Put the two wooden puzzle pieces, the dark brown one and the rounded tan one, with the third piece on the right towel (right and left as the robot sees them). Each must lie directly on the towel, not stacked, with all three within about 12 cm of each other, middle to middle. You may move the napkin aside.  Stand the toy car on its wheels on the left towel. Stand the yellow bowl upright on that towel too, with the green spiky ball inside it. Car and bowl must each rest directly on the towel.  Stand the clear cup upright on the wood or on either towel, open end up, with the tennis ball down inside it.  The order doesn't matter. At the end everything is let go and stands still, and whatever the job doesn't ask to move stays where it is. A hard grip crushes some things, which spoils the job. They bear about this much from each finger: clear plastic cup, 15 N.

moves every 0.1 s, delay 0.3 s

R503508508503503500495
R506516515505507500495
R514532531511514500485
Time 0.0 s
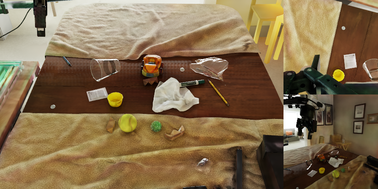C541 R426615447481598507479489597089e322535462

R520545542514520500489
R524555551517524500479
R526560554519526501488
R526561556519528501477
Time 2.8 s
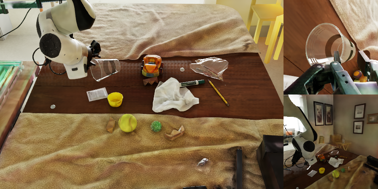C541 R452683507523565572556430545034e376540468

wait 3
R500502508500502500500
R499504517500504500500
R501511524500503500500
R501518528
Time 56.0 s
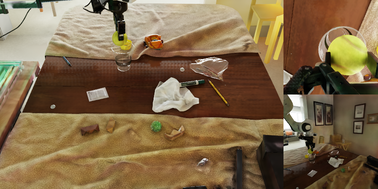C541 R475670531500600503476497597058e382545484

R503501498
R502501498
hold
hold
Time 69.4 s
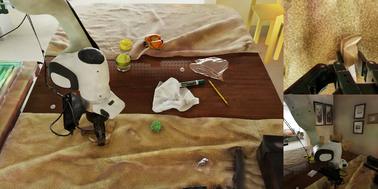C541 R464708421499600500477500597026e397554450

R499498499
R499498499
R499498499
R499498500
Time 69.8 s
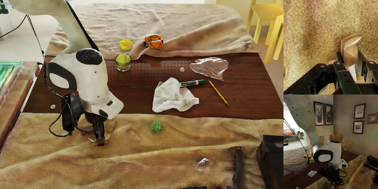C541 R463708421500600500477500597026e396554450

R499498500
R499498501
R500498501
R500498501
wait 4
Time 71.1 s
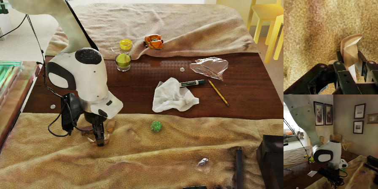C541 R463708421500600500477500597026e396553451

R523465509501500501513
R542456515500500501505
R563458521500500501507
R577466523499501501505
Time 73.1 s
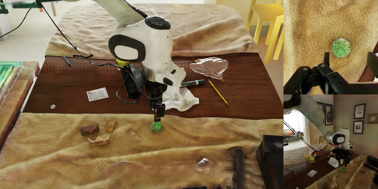C541 R509692438501600501477499597062e408565458

R501498501
R500497502
R499497502
R498498501
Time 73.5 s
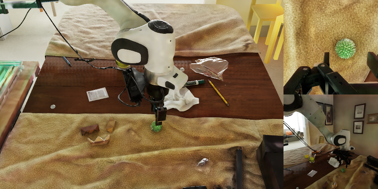C541 R511694436500600500478500597062e410568458

R497498501
R497498500
R497498500
R497498500
R497498501
R498507501
R498515502
R498525502
R499535501
R502537500
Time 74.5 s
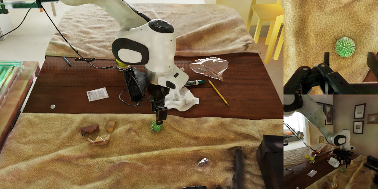C541 R511694437500600500478500597062e411568458

R505535498
R508526498
R510516498500500497500
R511509498500500497500
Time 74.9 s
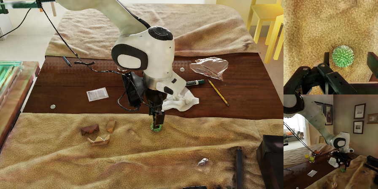C541 R508701437497600501477499597062e412571457

R512506498500500496500
R512506497500500496500
R511506498500500497500
R509506498
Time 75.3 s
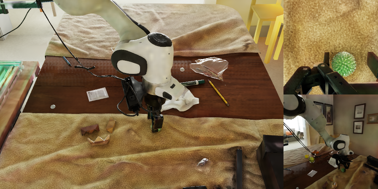C541 R508705438497600501477499597062e413573457

R507506499
R505504500
R503502501
hold
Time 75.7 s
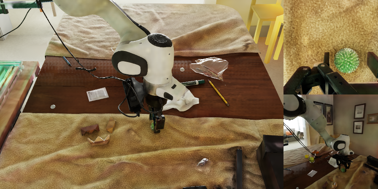C541 R510705437499600500478499597062e414573457

hold
R499498501
R498499500
R498499500
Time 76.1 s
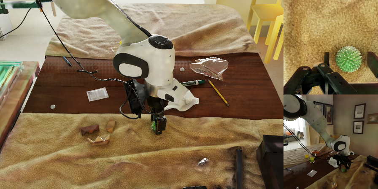C541 R511706437500600500478499598062e414575457

R498499500
R498499500
R498499500
R498499500
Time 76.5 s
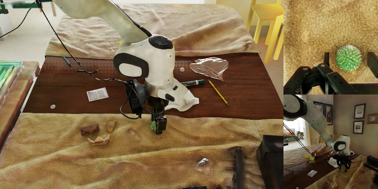C541 R511706437500600501477499597062e414575457

R498499500
R498499500500500500460
R498499500500500500460
R498499500500500500460
R498499500500500500460
R497486502500500500460
R497474504499500500464
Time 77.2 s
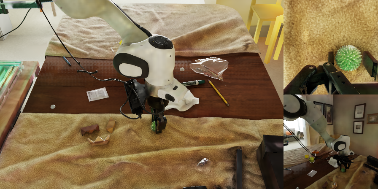C541 R511706437500600501477499597045e414575457

R495459525499500500464
R491448547500500501464
R486451571
R483457586
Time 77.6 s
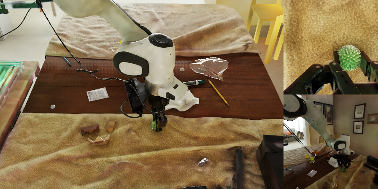C541 R512704437501600501477499597036e414573458

R480468591499501503490
R479475590498501503490
R478479585497502502490
R478480581497502502490
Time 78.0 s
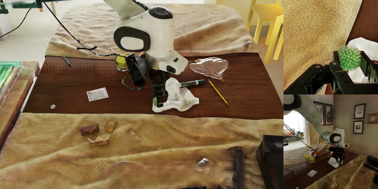C541 R513691457502600503476498597036e409565464

R476480579497502502490
R475478578497502502490
R472478578496502502490
R470477577496502502490
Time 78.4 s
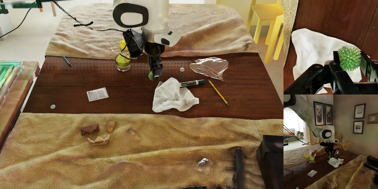C541 R509685487502600503476497597036e404561474

R467478576496502501490
R465478575496502501490
R462478573496502501490
R460479572496502501490
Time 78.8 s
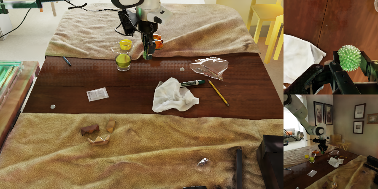C541 R504680510501600504476497597036e401559482

R459479571496502501490
R460480571496502500490
R462491570496502500490
R464502570496502500490
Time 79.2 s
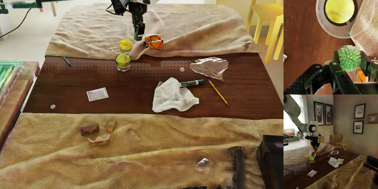C541 R492674539500600504476496597036e395556490

R474532552496502500490
R486559536496502500490
R500575517496502499490
R510582507497502498490
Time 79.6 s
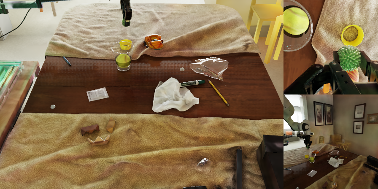C541 R480671560500600504476496597036e390555496

R514568503498502498490
R514551504498502497490
R514528504499501497490
R513511505499501497490
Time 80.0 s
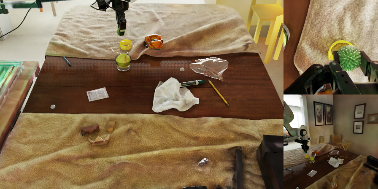C541 R473690568497600502476498597036e394563503

R513503504499501497490
R511502503499501497490
R510503502498501497490
R509504501498501498490
